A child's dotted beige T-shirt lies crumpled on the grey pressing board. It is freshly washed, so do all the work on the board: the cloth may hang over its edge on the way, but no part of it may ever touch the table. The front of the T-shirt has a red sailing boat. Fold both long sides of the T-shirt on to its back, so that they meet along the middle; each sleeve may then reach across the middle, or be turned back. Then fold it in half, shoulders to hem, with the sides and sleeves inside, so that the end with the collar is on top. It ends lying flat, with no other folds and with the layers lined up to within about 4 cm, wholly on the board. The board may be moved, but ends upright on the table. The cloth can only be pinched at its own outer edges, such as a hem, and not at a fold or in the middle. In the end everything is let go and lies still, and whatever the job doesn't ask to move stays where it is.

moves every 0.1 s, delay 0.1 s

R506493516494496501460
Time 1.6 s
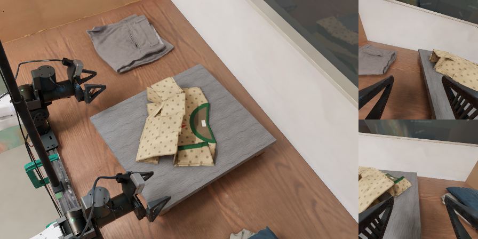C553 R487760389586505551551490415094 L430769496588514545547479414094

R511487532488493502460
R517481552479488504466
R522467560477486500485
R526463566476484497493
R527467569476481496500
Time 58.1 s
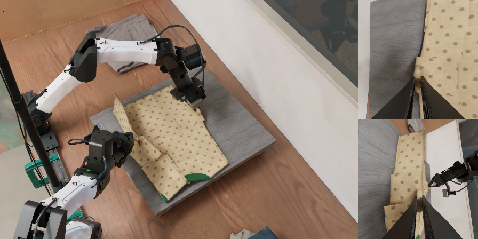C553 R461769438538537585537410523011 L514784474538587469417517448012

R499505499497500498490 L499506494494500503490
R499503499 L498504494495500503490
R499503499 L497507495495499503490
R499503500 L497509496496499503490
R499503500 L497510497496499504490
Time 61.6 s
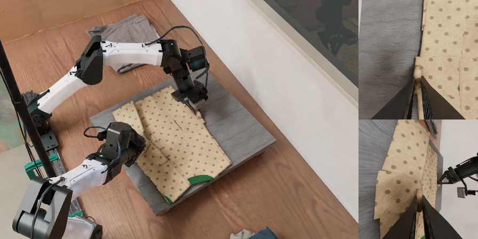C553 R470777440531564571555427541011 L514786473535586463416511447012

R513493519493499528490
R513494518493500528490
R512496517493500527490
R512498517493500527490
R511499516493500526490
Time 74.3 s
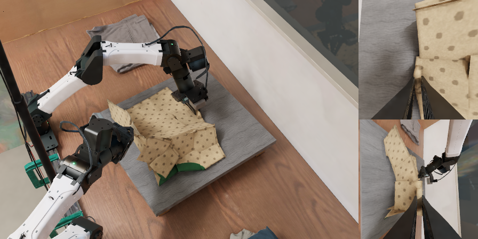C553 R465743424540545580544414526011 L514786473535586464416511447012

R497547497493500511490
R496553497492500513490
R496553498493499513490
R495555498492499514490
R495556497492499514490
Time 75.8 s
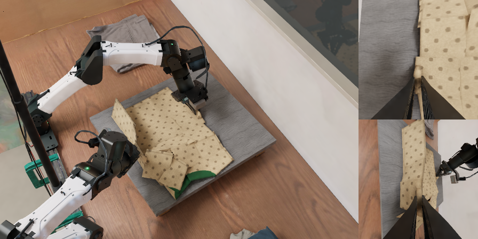C553 R465765423531559575559426534011 L514786473535586464416511447012

R499502499
R499502499
hold
hold
hold
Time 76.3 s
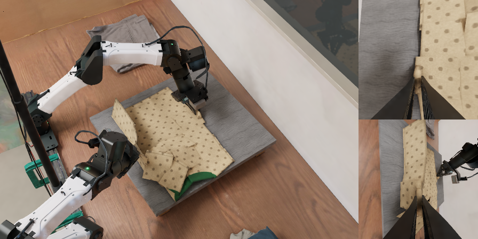C553 R465766423531559574559427534011 L514786473535586464416511447012

hold
hold
hold
hold
hold
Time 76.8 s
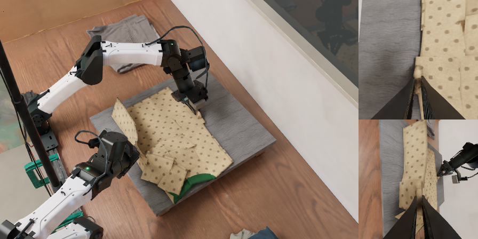C553 R465766423531559574559427534011 L514786473535586464416511447012

hold
hold
L500500500500500500529
L500500500500500500529
L500500500500500500520
hold
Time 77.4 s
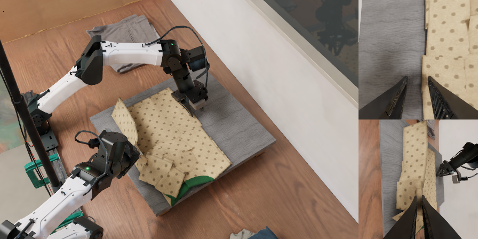C553 R465766423530560574559427534011 L514786473535586464416511447039

hold
hold
L496483501
L492466502
L490458479498504499500
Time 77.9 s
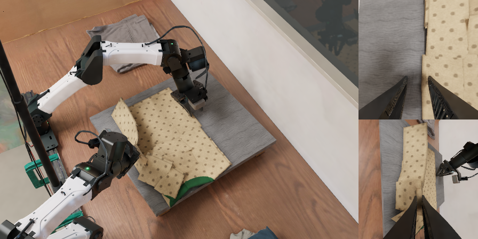C553 R465766423530560574559427534011 L512784473532587463416508447039

L491458456496508497500
L486469435494512499500
L485468418492514499500
L482469415491514500500
L479474419491512502500
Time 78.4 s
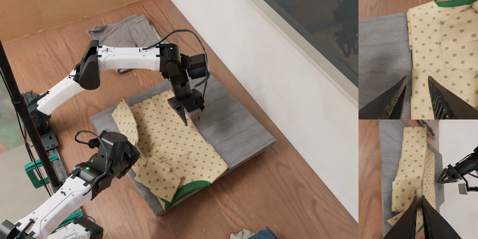C553 R465766423530560574559427534011 L508778450523586455409504460039

L481477433492509502500
L484476443492508502500
L489477466494504500500
L498480484495501498500
L499487494497499499500
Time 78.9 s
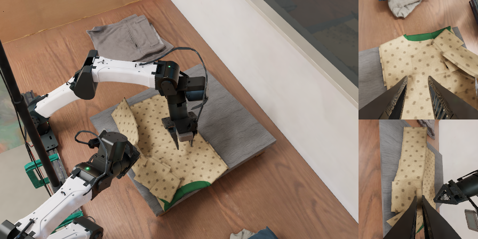C553 R465766423530560574559427534011 L502775429514584447404498470039

L499488497
L500488497
L499488498
L499488498
L499489498
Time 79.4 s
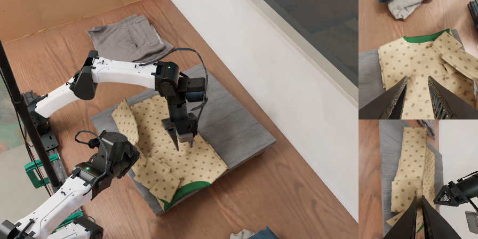C553 R465766423531560574559427534011 L502775429514583446405497469039

L499489499
L500490500
L500493500
L500497500
hold
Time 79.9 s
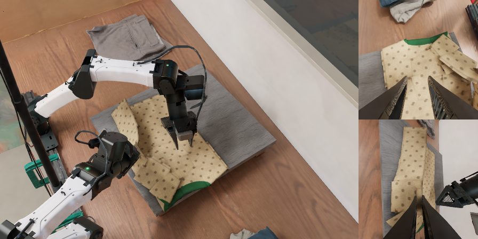C553 R465766423531560574559427534011 L502773428516582446405498469039

hold
R509499506495500510490 L493496515500498497500
R518497511489500519490 L487493529500495494500
R528495521489499524490 L478491544500492492500
R531491528494497523490 L475492553501491492500
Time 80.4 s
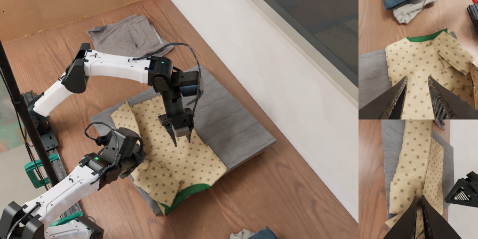C553 R470771424521576561573446542010 L500769435525580446406506465039

R529500528495496523490 L472498554501491493500
R527507527495496524490 L472502552501492493500
R521515524494497524490 L474505547501493494500
R518518521495497523490 L476505542501494495500
R511507516499497514490 L484508526501497498500
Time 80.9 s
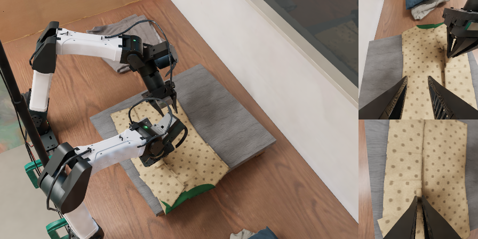C553 R481781431491589545586485548010 L490763456544575451415519452039

R507496513504498506490 L491511512
R504488510506498501490 L496514503
R504487509506499500490 L497515501
R504488508505499500490 L497515502
R504489507505499500490 L497514502
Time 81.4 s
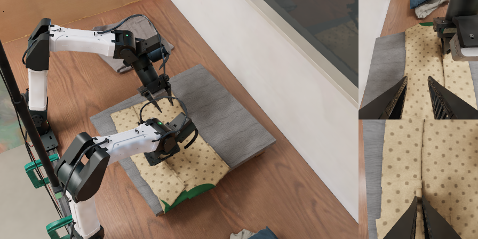C553 R481782432485588545586489549010 L489763458546575452415520451039

R503491506504499500490 L498512502
R501496503 L499509502
R501498502 L500507502
L500507501
L501505501
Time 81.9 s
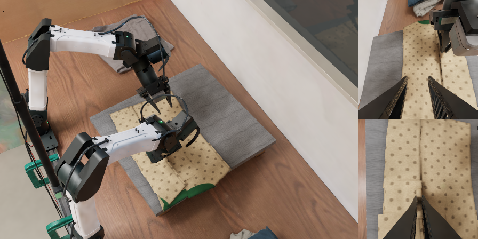C553 R482780434485586548586487549010 L488764459545575452415520452039

L501505500
L501505500
L501504500
hold
hold
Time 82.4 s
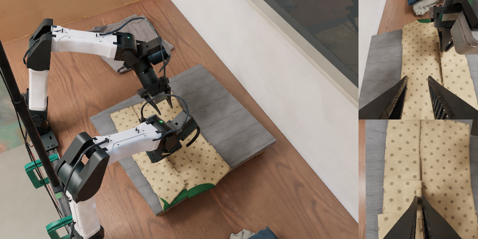C553 R482780434485586548586487549010 L488766459544576452414519452039

hold
hold
R500500499500500500530
R500500499500500500530
R500500500500500500521
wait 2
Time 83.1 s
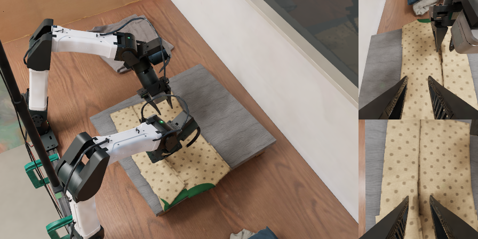C553 R483780434485586548586487549039 L488766459544576452414519452039

hold
R501482494499502500500
R503465487499503500500
R511468475500517500500
R516477464500530498500
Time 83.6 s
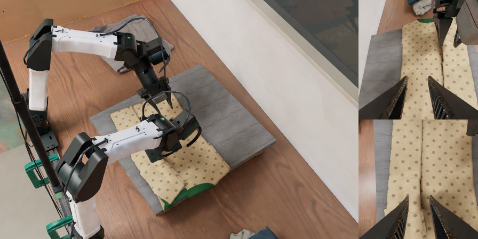C553 R483774430484587547589492546039 L488766459544576452414519452039

R514490454499541501500 L494506487
R511504448497547505500 L487512474
R510511447497549508500 L475522458
R510512447497551508500 L469519446
R511510448499551507500 L471512451
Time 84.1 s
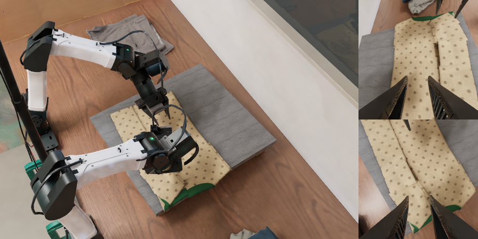C553 R490772411509587548600493493039 L484774448543575450413519454039

R511510448501551507500 L475510462501496501500
R509510453502546506500 L485505481501495501500
R507511459502541505500 L491500494502495500500
R503509473501527504500 L496494501502495499500
R500508484500517503500 L497492501502497498500
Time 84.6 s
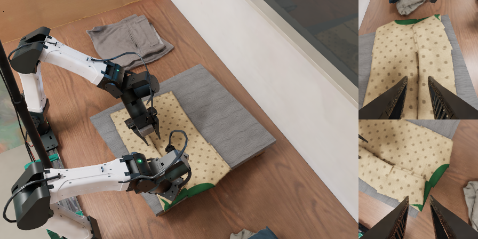C553 R495773395528587540583499444039 L478779438542576451414517453039

R498507492500509502500 L497491500501498498500
R496507494500506501500 L497492499501498498500
R496507494499504500500 L497493499
R497506494499504500500 L498497499
R498504496
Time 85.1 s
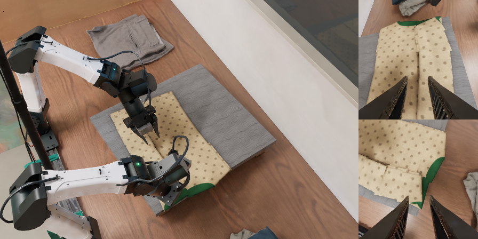C553 R494774394529587539579501439039 L477777438544576452415519451039

R499502497
R499502498
hold
hold
hold
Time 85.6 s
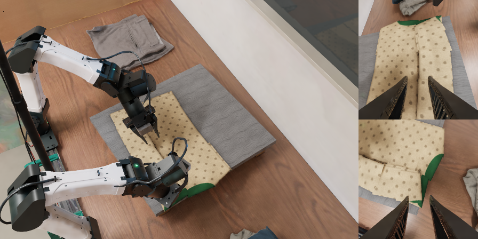C553 R494775393530588538578500437039 L477777438545576453415519451039

hold
R500500501500499500484 L514503493494495506472
R500500501500499500484 L527505487488490512472
R504505505498498501492 L543508481481485518486
R507511510496496503500 L547511477477482523500
R509517513495495504500 L547511474475481526500
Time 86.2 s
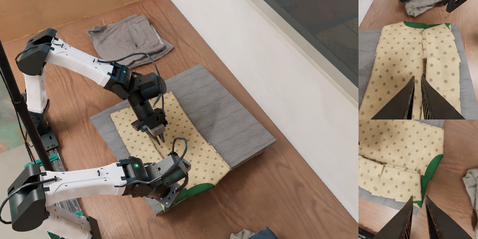C553 R495776393529588537578500437024 L488779435541575449421501439012

R511516516494494504500 L546509473475481527500
R512513516496495501500 L537508477479484522500
R513511515498496499500 L528509481483487518500
R510505511499498499500 L514512488488492512500
R505502507 L508515491492496508500
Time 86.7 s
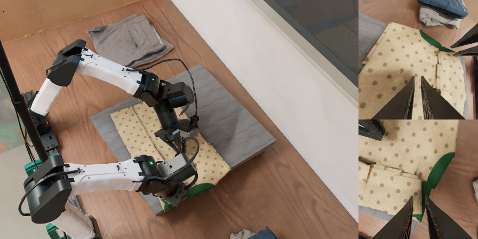C553 R498784397524591533580501440024 L502783428534573440439469427012

R503500506 L504513494495499504500
R503498506 L503511496497500503500
R503498506 L501510496497501503500
R504496505 L501510496498501503500
R504496504 L501510496498502503500
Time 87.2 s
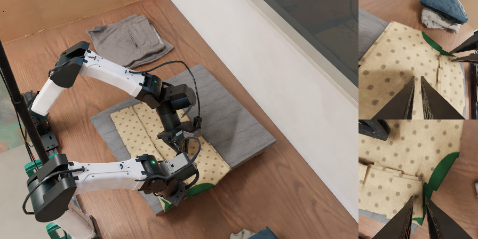C553 R498785398523592533581501441024 L503784427535572439441466427012

R503497503 L501511497498502503500
R501499501 L501508497
L502501498
hold
hold
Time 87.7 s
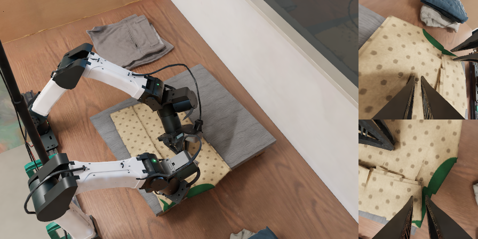C553 R499784398524591533581500441024 L503786426532571437441463428012

hold
hold
hold
hold
hold
R500500500500500500476 L500502501
